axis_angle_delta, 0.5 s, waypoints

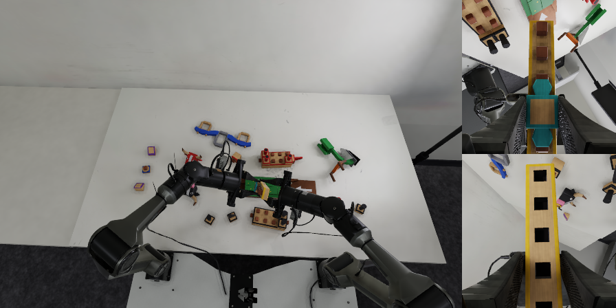R 215 -49 237, 43 80 -43, -87 22 -45, 39. L 219 -23 241, 7 -85 -53, 87 -20 45, 31. Camera -81 34 996, 48 3 -88, 4 -100 -1

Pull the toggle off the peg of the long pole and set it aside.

right position: -0.4 -0.9 0.4; rotation: 0.73 -0.29 0.62 3.4; gripper: 3.8
left rotation: 0.69 -0.03 -0.72 0.2; gripper: 0.0
